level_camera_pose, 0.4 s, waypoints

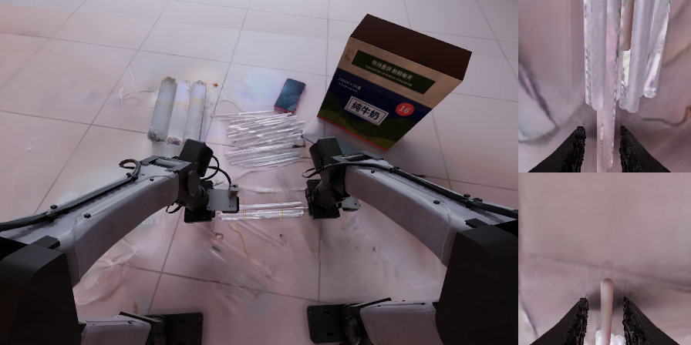R 172 575 158, -1 100 -1, 7 -1 -100, 28. L -124 574 149, 11 99 0, 6 0 -100, 28. Camera 590, 2 91 42, 100 -3 0
R543644290499600499507499400028 L469643287511599500506500400028

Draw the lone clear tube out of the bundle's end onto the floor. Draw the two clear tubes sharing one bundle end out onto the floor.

R543644290499600499507499400000 L469644287511599500506499400000
